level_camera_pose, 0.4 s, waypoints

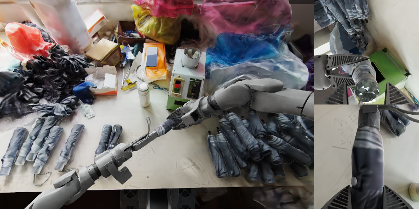R 81 649 257, -54 84 2, -53 -36 77, 47. L -22 624 184, 78 22 59, -44 86 26, 59. Camera 798, 1 88 48, 100 -1 0
R520662314446584502447464577047 L494656296578522559456586526059

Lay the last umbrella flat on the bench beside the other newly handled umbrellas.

R520662315446584503447464577006 L490655293577522560456586525060
